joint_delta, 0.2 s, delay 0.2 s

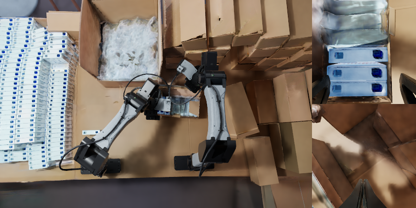R joints -4 104 94 -67 -20 -54, 392 -200 172, 23 32 -92, 80 -60 -1, 3. L joints -38 107 81 -47 25 54, 280 -75 110, -5 -49 -87, -99 10 0, 90. Camera 170 -47 1101, 12 -1 -99, -4 -100 0

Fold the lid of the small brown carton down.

R500500500500500500501 L588381413536562455442
